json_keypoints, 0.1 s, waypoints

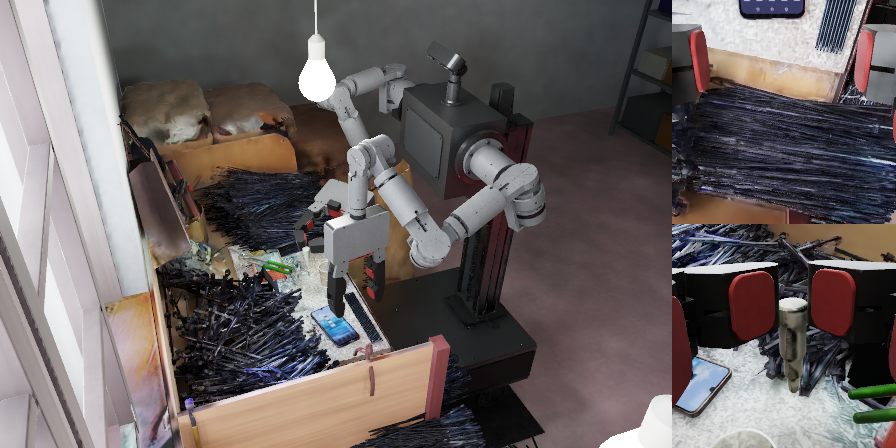R 491 45 178, 77 57 -27, 60 -80 1, 3. L 435 318 167, 0 3 -100, -99 -14 0, 106. Camera 922 1469 1288, -29 -77 -56, -94 35 0
{"right": {"points": [397.6, -23.7, 210.1, 483.9, 54.2, 178.0, 497.3, 36.0, 178.2]}, "left": {"points": [434.6, 314.2, 286.8, 372.2, 308.7, 166.6, 497.0, 326.7, 167.1]}}

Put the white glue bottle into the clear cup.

{"right": {"points": [365.1, -33.6, 210.5, 442.9, 53.4, 180.9, 456.7, 38.7, 181.0]}, "left": {"points": [435.0, 314.3, 286.6, 372.5, 308.1, 166.5, 497.1, 326.3, 166.7]}}
